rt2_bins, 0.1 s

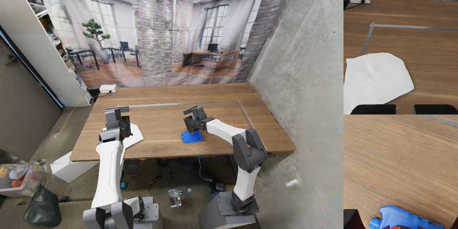R 437 -70 79, 60 30 -74, 44 -90 -1, 37. L 327 295 243, 75 7 -66, 8 -100 -1, 0. Camera -113 77 861, 66 -3 -75, -6 -100 -2

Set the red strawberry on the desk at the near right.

0 126 105 127 128 129 118 255 128 128 128 128 128 128 255
